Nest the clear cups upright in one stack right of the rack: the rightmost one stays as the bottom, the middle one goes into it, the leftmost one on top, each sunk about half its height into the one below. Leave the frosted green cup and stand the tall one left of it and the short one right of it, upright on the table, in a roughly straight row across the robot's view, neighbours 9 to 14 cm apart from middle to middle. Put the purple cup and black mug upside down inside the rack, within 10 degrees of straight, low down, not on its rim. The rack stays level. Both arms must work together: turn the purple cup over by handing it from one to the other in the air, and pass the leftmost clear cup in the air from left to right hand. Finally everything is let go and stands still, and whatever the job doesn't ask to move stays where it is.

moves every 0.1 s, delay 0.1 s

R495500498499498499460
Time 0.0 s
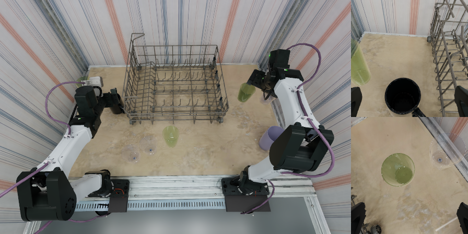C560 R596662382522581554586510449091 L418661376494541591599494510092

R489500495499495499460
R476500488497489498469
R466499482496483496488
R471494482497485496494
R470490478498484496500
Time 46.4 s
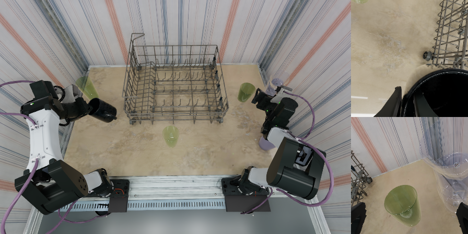C560 R602669378510524597593532483090 L407663352522579557588459523013

R468471486509487513500 L540470483512506482490
R465472485508486514500 L542472485512505480490
R471472487508488511500 L537474487511505482490
R467469487509487512500 L540472490512506481490
R463470486508485513500 L543471493512507480490
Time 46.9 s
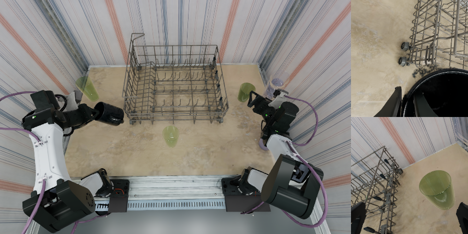C560 R591666372490522597586550497090 L416660346534571561581445519013

R467472487508488511500 L539474494511507482490
R463470486507486511500 L540471496512508481490
R460471485506485513500 L540469498513508480490
R466473487506487510500 L536471499513507483490
R464473486506486511500 L538470498512508482490
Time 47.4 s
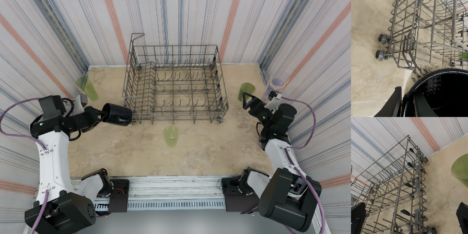C560 R578663367472520594575565509090 L427660343547563562571432515013

R461473485505485512500 L539469499513509480490
R466474486505487510500 L535469500512509482490
R463472485505487511500 L536469499511510481490
R462471484504486512500 L537466499512510481490
R465473485504487511500 L534467497512510483490
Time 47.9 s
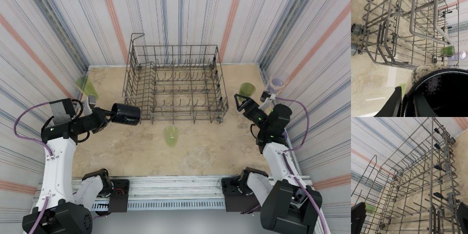C560 R563660362452517586560578518090 L437660344560552561559420511013

R465472484503487511500 L535466496511511482490
R463472484502486512500 L535465496511511482490
R466472485503488510500 L532466496511511483490
R465470484503487510500 L533466493510512483490
R464467483502487511500 L533464493511512482490
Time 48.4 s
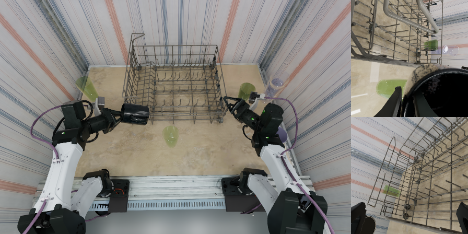C560 R550659358437515576545587520090 L446660344569543558547412509013

R467466485503488510500 L531464493511512484490
R466463484503488511500 L532463490511513483490
R464459484503488511500 L531461490511513483490
R466456485505489511500 L529463489511513484490
R467453485505490511500 L529462486510513485490
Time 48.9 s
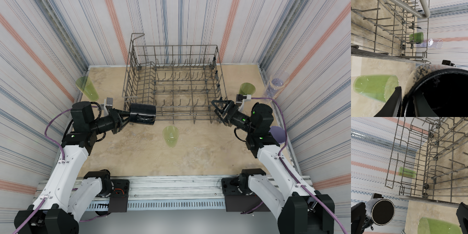C560 R535658351422515561530594515090 L455660343579532552533406508013

R468453485504490512500 L528461486510513485490
R469453486504491512500 L526462485510512485490
R469453486503492512500 L525463483510512485490
R468454485502492512500 L525463482509512485490
R469454486503493512500 L524462481510512486490
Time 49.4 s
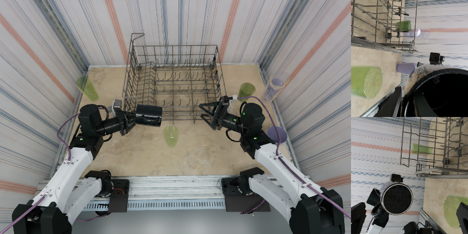C560 R520654342411512544518598508090 L464659340587522544520402509013

R472455487503494512500 L521461481510512486490
R476455489503496512500 L517463482510511487490
R480454491505497512500 L515464483510510488490
R484453494507498512500 L513466484510509490490
R488455497508500511500 L511468486511508491490
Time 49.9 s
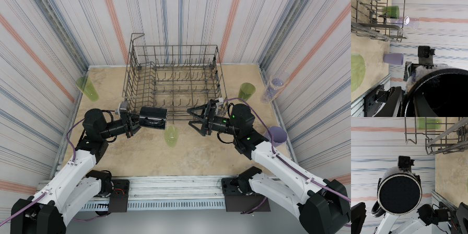C560 R508651334405512530512599497090 L470656336592512537509401510013

R490455499509500511500 L508470488511507493490
R492455499510501511500 L507472489510506494490
R493456500511501510500 L506473489510506494490
R494456499511501510500 L506474489510506495490
R494455500511501510500 L506475489510506495490
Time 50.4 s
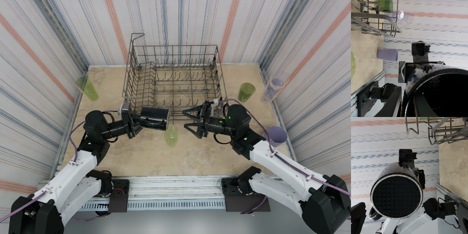C560 R504650331404511526510599492090 L472654335594508534505401510013

R494457499511501511500 L506475490510505495490
R495458500511501510500 L505475490510505495490
R497459502511502510500 L504476491510505496490
R499459504512503510500 L503476492510504496490
R500459504513503510500 L503476492511504496490
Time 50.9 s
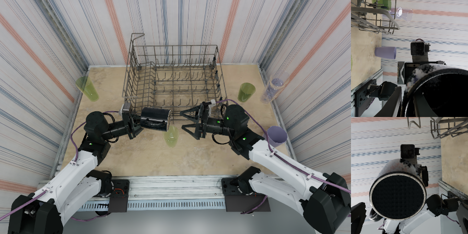C560 R502649330403511523509599490090 L473654334594507533503401511013

R500459504513503510500 L503476492511504496490
R500459504513503510500 L502478493510504497490
R500459504513503509500 L501482494508503498490
R500463503512503509500 L501486496506501498490
R501470502510502507500 L500489499504500499490
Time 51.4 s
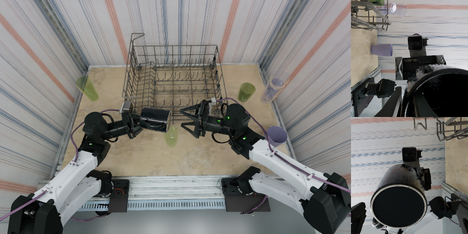C560 R501645331403507525506600493090 L474650332596502529501400505013

R502481500507501505500 L500493501
R502487499505501503500 L500496502
R502491499504500502500 L500497503
R501495499 L500497503
L500498502
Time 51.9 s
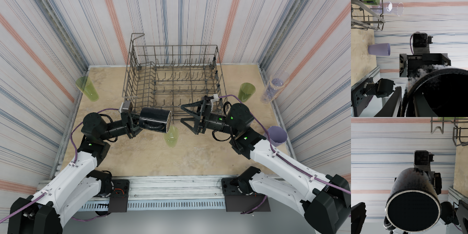C560 R501639331404500527500600501090 L474648331596500529500400501013

L499500502
L499502502
L500502501
L500502501
L500502501
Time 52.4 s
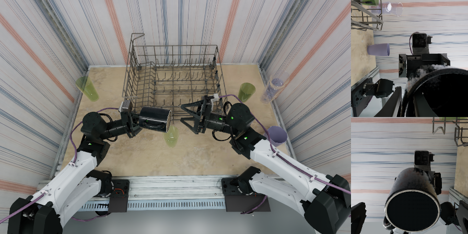C560 R501639331404500527500600501090 L474648331596501529500400501013

hold
hold
hold
hold
R499500502503500499500
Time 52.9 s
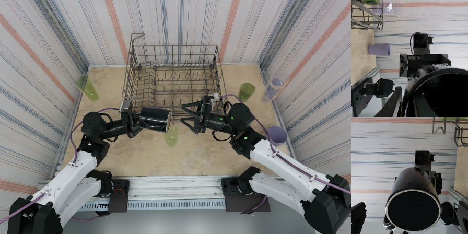C560 R501639331404500527500600502090 L474648332596501529500400502013

R497499505506499497500
R492497510513499495500
R488497515518498493500
R482502519515499493500
R479504519511500494500
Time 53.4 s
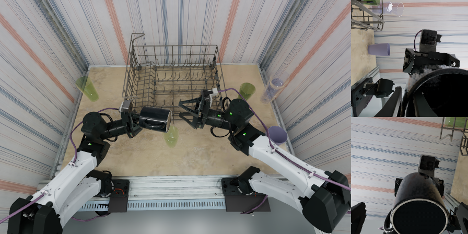C560 R498635335403499526504598517090 L474648332596501529500400502013

R477504513505500497500
R476503508501502499500
R480506499
R483508494499504500500
R488510490499504500500
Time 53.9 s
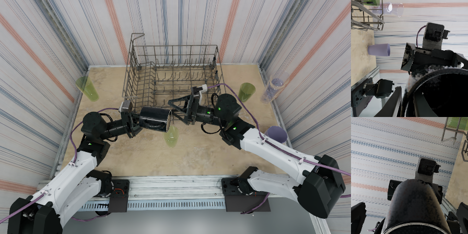C560 R490635334403501524506598521090 L474648332596501529500400502013

R492512489498504500500
R497514493498504500500
R499513492498503500500
R499511491
R499510490
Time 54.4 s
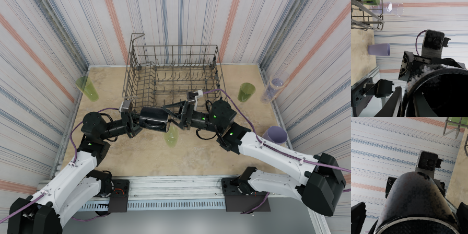C560 R487637331404501526507597521090 L474648332596501529500400502013

R500510489
R500509489
R499509489498499501500
R499508489
R500508490498497501500
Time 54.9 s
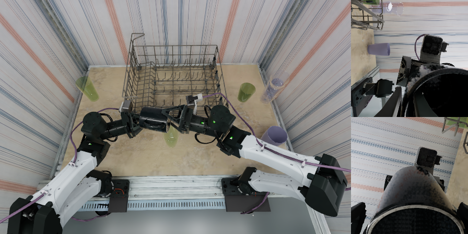C560 R486638328404502528508597521090 L474648331596501529500400502013

R501507492498498501500
R501506494
R501506494
R501506494
R501506495
R501506496
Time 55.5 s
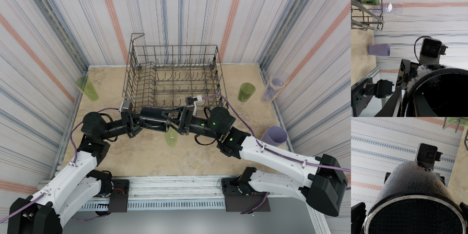C560 R486639326404501527507597521090 L474648332596501529500400502013

R500505498
R500504499
R499502499
R499502499500499499460
R500502500500499499460
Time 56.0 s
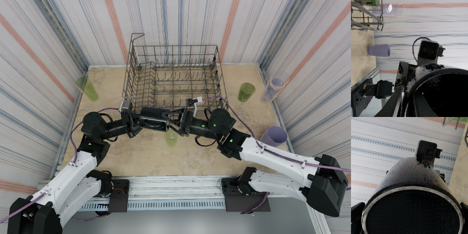C560 R486639326403501526506598520087 L474648332596501529500400502013

R500501500500499499460
R499502500500499499460
R499502499500499499460
hold
hold
hold
R499501499
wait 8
L500500500500500500520
L500501500500500500520
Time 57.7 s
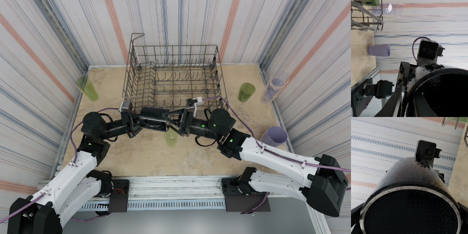C560 R486640326403501526507598520083 L474648332596501529500400502015

L500500500500500500516
R500494503501502502490
R500494503501502503490
R500494503501502503490
R501494503501502502490 L494501502
R501494503501502502490 L489501503
R501494503501502502490 L477501506
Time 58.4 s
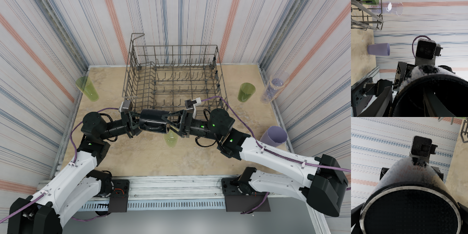C560 R486641325403504524509598519083 L473648332596501529500400502031

R501494503501502502490 L467502507
R502494508501503500490 L463503511500498502500
R504492514501504499490 L465505511499498503500
R503489513502504499490 L477505506499501503500
R507484523504506496490 L477509511498497505500
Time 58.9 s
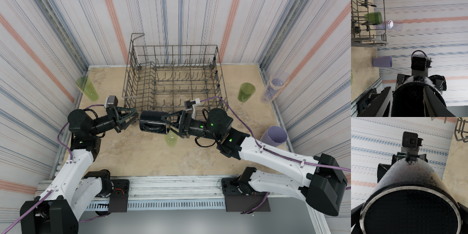C560 R486644326403508524512598516083 L459646339592500539501400498031

R511482532505508493490 L476514516497493507500
R512482533505508492490 L476514518497491506500
R516486534504508489490 L473518520495489508509
R519491533502507486490 L470522522494487509509
R520493531502506486490 L471520521494487509505
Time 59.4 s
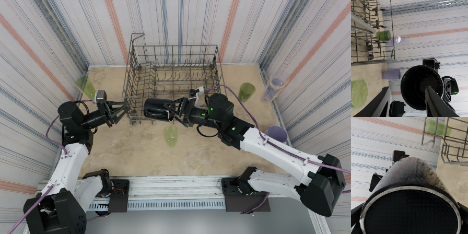C560 R490640338408518534524596515083 L449646346587506549510401494037

R524494530500506484490 L470523521493486510500
R527495527499505483490 L467525522492486512500
R525496522499504485490 L470523520492487511500
R529497520498505484490 L468524519491488513500
R533499519496505482490 L468526518490488515500
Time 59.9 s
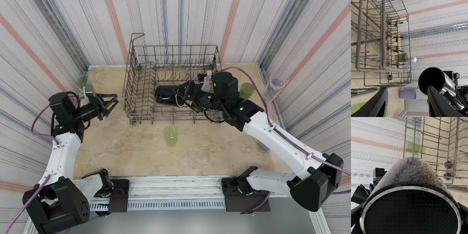C560 R500638352417536543544590509083 L437648356575518564525403497039

R529499516496504484490 L471524515490490513500
R532500516495505483490 L470526515488491515500
R535503513494505481490 L468527516487491517500
R530504510494504484490 L473525512488493514500
R533506510494505482490 L471526511486493515500
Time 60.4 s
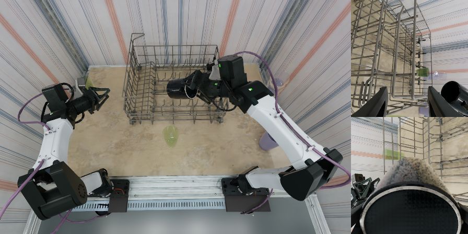C560 R510637360429554546560580499083 L425651366560535572544410507039

R534509508492505480490 L469528511484493517500
R528508505493504483490 L474524508486494514500
R529510505492504482490 L471525507485494515500
R531513502491504480490 L468527507483493515500
R526511502492503483490 L471524507485494513500
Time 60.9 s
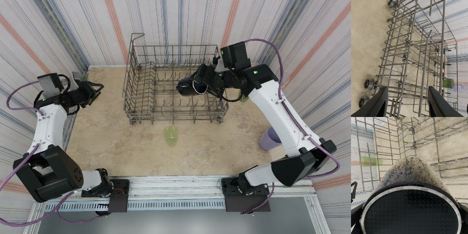C560 R520638365445571544575565489083 L414655375543554572562424520039

R527514502492503481490 L469525506484494514500
R527517500490503480490 L466526505482493515500
R524514500491503482490 L470523505484494512500
R524516499491503480490 L467524505483493513500
R525518497490503478490 L465526504482492514500
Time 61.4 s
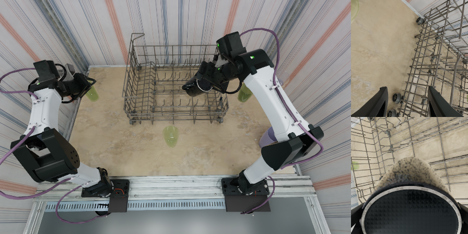C560 R525641369460582540585550482083 L403657382527567569572438531039

R523516496491502480490 L468524503484493512500
R521520495491501480490 L466525503483493514500
R521523493489501478490 L464526504482493515500
R518520492490501481490 L468523503483493513500
R515525491489500482490 L468525503483493514500
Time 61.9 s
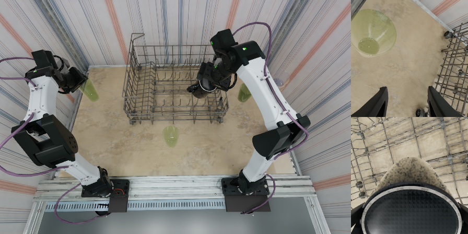C560 R530646372477591535592532477083 L389659390507577564579457544039

R515528487488500484490 L470526501482493513500
R514526486488500486490 L472524502483494513500
R512525486488499488490 L475525500484494511500
R511523485489499489490 L481525496485495510500
R510521484489499490490 L485523496486496508500
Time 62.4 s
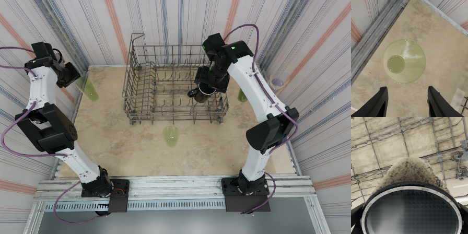C560 R530653372486595527595521475083 L377662395488582556580475554040

R510520483489500490490 L488521495487497507500
R511521483489500490490 L490520495487497505500
R512520483489500490490 L492521493488498504500
R513519482489500490490 L494521493488498503500
R513520482489500490490 L494522492488498503500
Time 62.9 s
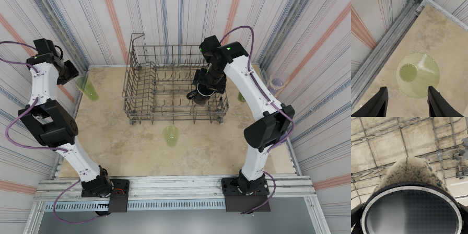C560 R529657372488596524595518475083 L372663398477583551580486559040

R513521481489500490490 L494522494488498503500
R513520481489500490490 L496522493489499502500
R513518482489501491490 L499521491489499501500
R514516483490501491490 L501521490490500500500
R514514482490501491490 L502519490490500499500
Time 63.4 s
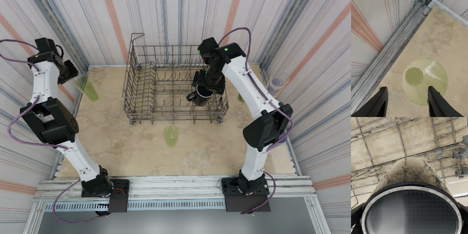C560 R529659372490597522596516475083 L370663399473583549579490560040

R514513482491501492490 L502519491491500499500
R514513482491501492490 L502519491491500499500
R513512483491501492490 L502518491492500498500
R510507486493500494490 L502514493494500499500
R507504490495500496490 L501507495496500499500
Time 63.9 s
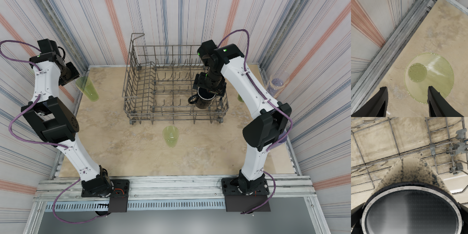C560 R531661370494598518596510474083 L370667398473586544579493561040

R504502494497500498490 L501503497
R502501496 L501502499
R501501498
hold
hold
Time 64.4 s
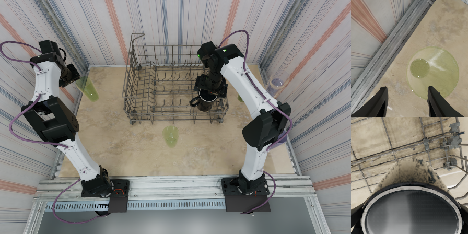C560 R533662368497599515596507474083 L370668396474587542579495561040

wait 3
R499501500 L498503503
R499501500 L497507506
R500503500499499500490 L493518512
R500504501 L490526517
R499507501498499500490 L489529518
R499511502497499499490 L491528517503500501500
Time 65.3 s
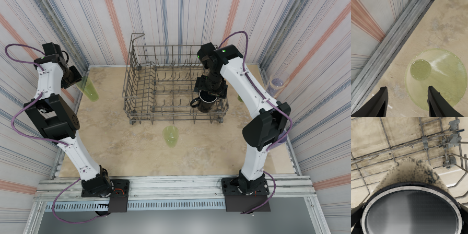C560 R533663367498599512596505474083 L369676399475588539579495561040

R498514504497499499490 L493525513504500501500
R498517505496499499490 L495526509503500501500
R497520508 L496523506
R496522510 L497519506
R495525510501499501490 L497512504
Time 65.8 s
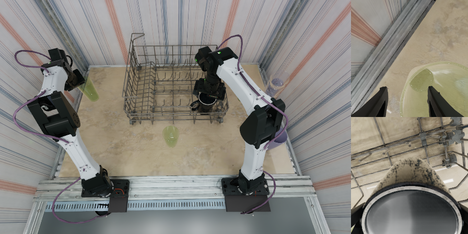C560 R533669367500600507596502474083 L368683402474588541579495561040

R494526511503499502490 L498509503
R494526511504499503490 L498508501
R495523511505499503490 L499508500
R495519510505499503490 L499509499
R495516508505499503490 L499509499
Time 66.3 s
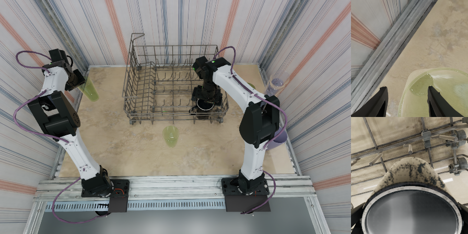C560 R532683368502600505596500474083 L367684403474587542579495561040

R496512507505499503490 L500507499
R497511505504499503490 L499502501
R498505503504499503490 L499500501501501500460
R499505501503499502490 L500500501500501500460
R499505501 L500495500500500500483
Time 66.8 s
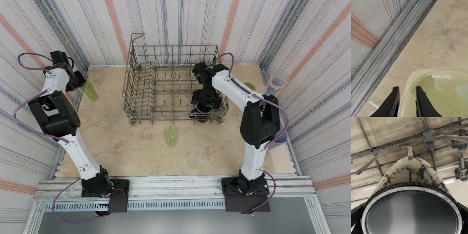C560 R532687368501600506596501474083 L367685403474587542579495560014

R499505501500499501490 L500490499500500499491
R499505501 L503480496499502499491
R499505501 L506470493499503499491
R499505501 L513466485498508499491
R499505501 L520465478499512498491
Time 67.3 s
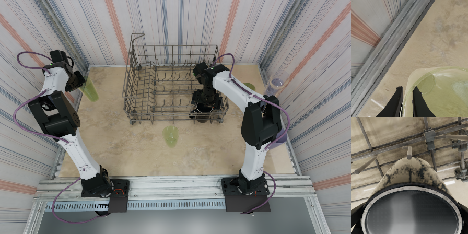C560 R533687368501600507596501474083 L368684402475588540581497559010

R499505501 L529466469498516498491
R499505501 L535463463500519497491
R498504501 L528464473502515497491
R498504500500499501514 L530469474502516497491
R498504501500499501509 L532475472502517497491
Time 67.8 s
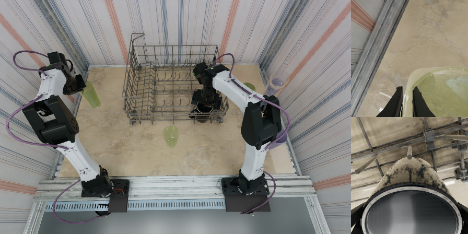C560 R533687368501600507597501474083 L375681392482591538589498546010

R498504501500500501508 L528480475501514497491
R498495501 L530476474503516497491
R499490500 L533474474504518496491
R499490500 L529476477504515496491
R499475500 L531475476505516496491
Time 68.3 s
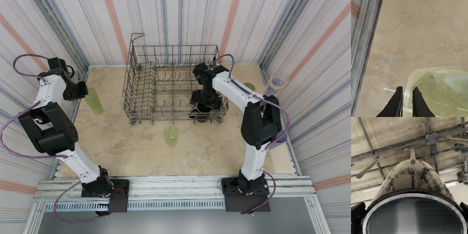C560 R532688369500600509597502474090 L384680380492593537596497529010

R500463499 L534477473505517496491
R501467498 L530481476504514497491
R502465494498500499500 L532479477505515497491
R505465487496500499500 L534480476505517497491
R505467487496500499500 L532483477504515496491
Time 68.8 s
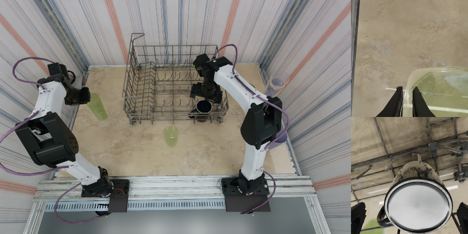C560 R531677371498599512597505474091 L391679373498593538599496515010

R512468484498499501500 L535482475505516496491
R519470480498497502500 L538482472505518496491
R518474481499497502500 L533484476505515496491
R528473479500496504500 L534483477505515496491
R536476475501494506500 L535485477505516496491
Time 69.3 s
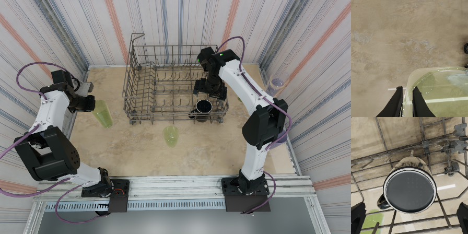C560 R534669370497599512597506477091 L400678364505592539600495498010

R536482476500493506500 L534488477504515495491
R537484477502492506460 L535487475505516495491
R533486478503490507460 L536486475505516495491
R530488479504490507469 L536487475505515495491
R532487480506490507489 L538487475505516495491
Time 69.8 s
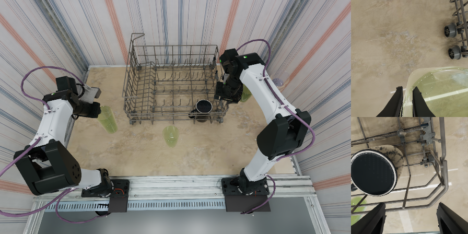C560 R552667360491599509598510483046 L411678356513591540598495479010

R532488480508489507494 L538489474505516495491
R529489481509489507500 L536490475504515495491
R529489481510489505500 L537490475503516495491
R529490481512489505500 L538490475503516495491
R527491482512490504500 L537491475503515495491
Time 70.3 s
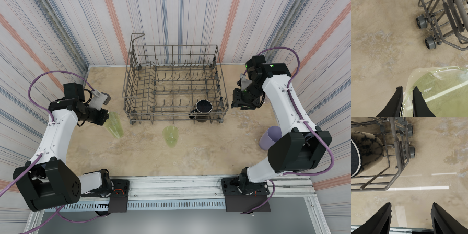C560 R565667354485598513598516491040 L420678350519589540593496464010

R528492481513490502500 L537492475503515494491
R527492481514489501500 L537492476502516494491
R525494482514490501500 L535492478502515495491
R526494481515491499500 L537493480501515495491
R526496480516491498500 L538493481501515495491
